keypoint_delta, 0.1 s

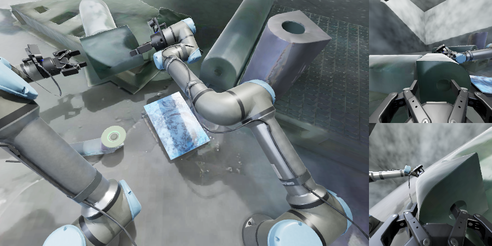R -245 541 686, -92 24 -31, -15 53 84, 88. L -455 530 639, 82 9 57, 57 2 -82, 88. Camera 745, 2 87 49, 100 -2 0

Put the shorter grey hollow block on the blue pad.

R500500500499502504501498496 L494494510496525486512529486
